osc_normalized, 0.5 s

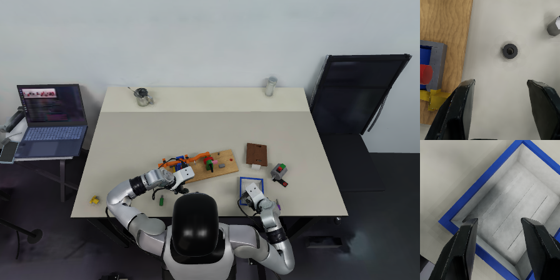R 228 -221 50, 59 24 -77, 55 -82 17, 38. L 258 62 92, 18 -45 -87, -93 -36 -1, 44. Camera -180 -18 1068, 57 -2 -82, 0 -100 2

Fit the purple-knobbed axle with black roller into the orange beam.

[-0.178, -0.292, -0.019, 0.114, -0.097, -0.343, 0.04, -0.053, -0.107, -0.234, -0.004, 0.006, 0.016, -0.14]
